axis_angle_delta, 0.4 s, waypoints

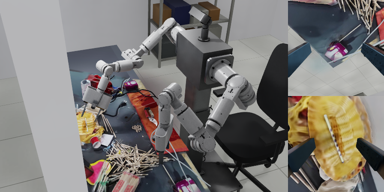R 666 -135 93, 49 14 -86, 81 -43 39, 76. L 414 438 230, -3 1 -100, -62 -78 1, 94. Camera 869 1410 1292, -28 -78 -56, -94 34 0

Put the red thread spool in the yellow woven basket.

right position: -1.1 7.5 -0.6; rotation: 0.62 -0.20 -0.76 23.9; gripper: 7.6
left position: -0.2 0.0 -0.2
